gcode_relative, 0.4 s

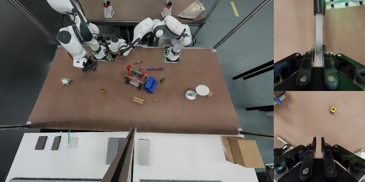R 451 -372 363, -6 -2 -100, 62 -79 -2, 12. L 106 -309 58, -4 -30 -95, -99 12 1, 14. Camera 877 25 1053, -31 0 -95, -2 100 0

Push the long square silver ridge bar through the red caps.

T1 G91 G1 X0.0 Y0.0 Z0.0 A0.0 B0.0 C0.0 S12.2
T2 G91 G1 X10.2 Y10.7 Z44.0 A-2.8 B5.0 C14.2 S0.4
